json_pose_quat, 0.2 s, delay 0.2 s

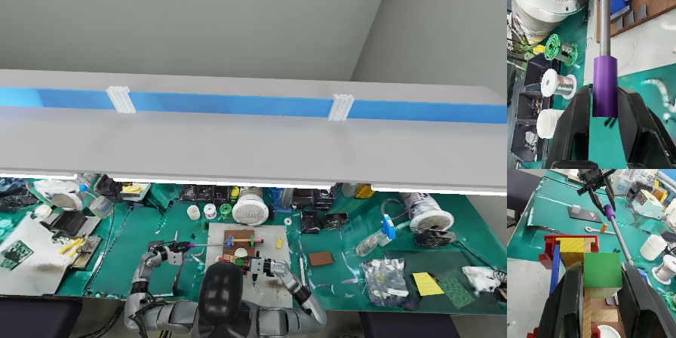R 198 -11 196, 11 97 -21, 95 -4 32, 21. L 267 239 136, 56 -65 -51, -71 -6 -70, 18. Camera -48 -66 1090, 64 3 -76, 7 -100 2
{"right": {"position": [0.198, -0.011, 0.196], "rotation": [0.335, -0.488, -0.607, -0.530], "gripper": 0.021}, "left": {"position": [0.267, 0.239, 0.136], "rotation": [0.026, -0.536, 0.684, -0.494], "gripper": 0.018}}

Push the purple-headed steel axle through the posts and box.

{"right": {"position": [0.204, -0.010, 0.204], "rotation": [0.325, -0.480, -0.603, -0.547], "gripper": 0.000}, "left": {"gripper": 0.000}}
